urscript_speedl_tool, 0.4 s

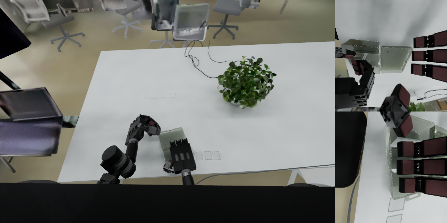R 15 912 305, -79 48 38, 57 34 75, 9, tips -18 94 159, -31 99 129, -35 119 106, -32 140 84. L -74 808 432, 79 -12 60, 21 -86 -46, 59, tips -23 -98 157, -25 -154 168, -28 -180 146, -27 -198 118. Base. Camera 948, -2 82 57, 100 2 0

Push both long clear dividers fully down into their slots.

speedl(in_tool([0.041, -0.023, -0.030, -0.09, -0.09, -0.09]), a=5) # right
rq_move(247) # right
set_thumb([0.000, 0.000, 0.000]) # right
set_index([-0.003, -0.010, -0.010]) # right
set_middle([-0.002, -0.009, -0.008]) # right
set_ring([-0.005, -0.013, -0.010]) # right
speedl(in_tool([0.000, 0.000, 0.000, 0.00, 0.00, 0.00]), a=5) # left
rq_move(133) # left
set_thumb([0.000, 0.000, 0.000]) # left
set_index([0.000, 0.000, 0.000]) # left
set_middle([0.000, 0.000, 0.000]) # left
set_ring([0.000, 0.000, 0.000]) # left
set_base([0.000, 0.000, 0.000])
